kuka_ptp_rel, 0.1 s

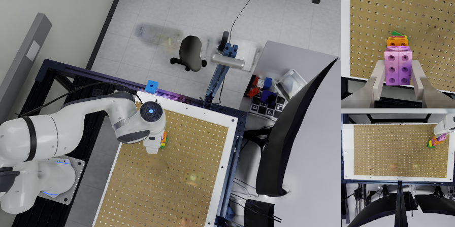R joints 22 2 14 -133 -1 134 71, 409 301 179, -1 -1 -100, 18 -98 0, 41. Camera 530 105 1236, -8 28 -96, 96 26 0

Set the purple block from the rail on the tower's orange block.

PTP_REL {A1 -0.01, A2 -0.05, A3 -0.01, A4 -0.08, A5 0.02, A6 0.02, A7 -0.02}
GRIP(0.0)
